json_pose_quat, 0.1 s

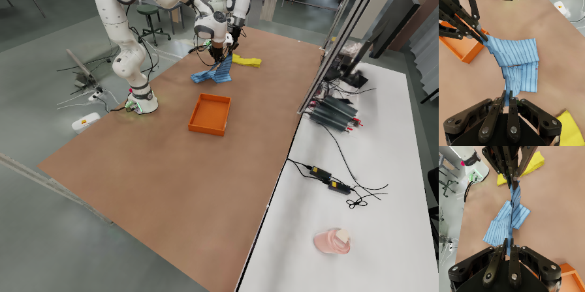R 306 -74 217, -21 36 -91, 97 -3 -23, 12. L 323 99 213, -8 -29 -95, -85 53 -9, 12. Camera 873 -1142 877, -24 53 -81, 88 48 5
{"right": {"position": [0.306, -0.074, 0.217], "rotation": [0.209, -0.715, -0.665, -0.049], "gripper": 0.012}, "left": {"position": [0.323, 0.099, 0.213], "rotation": [0.106, 0.475, -0.867, 0.108], "gripper": 0.012}}

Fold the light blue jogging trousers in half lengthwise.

{"right": {"position": [0.345, -0.088, 0.304], "rotation": [0.148, -0.720, -0.673, -0.087], "gripper": 0.000}, "left": {"position": [0.358, 0.128, 0.304], "rotation": [0.049, 0.522, -0.842, 0.122], "gripper": 0.000}}
